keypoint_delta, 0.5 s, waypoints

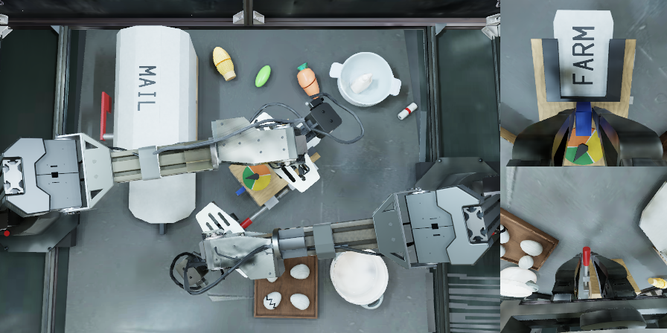R -17 801 -45, 12 99 9, -63 1 78, 15. L 60 737 97, 6 100 4, 64 -1 -77, 16. Camera 851, 1 99 11, 100 -1 0

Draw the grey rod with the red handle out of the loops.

R476500478487500511505500489 L501502502492500516512500492
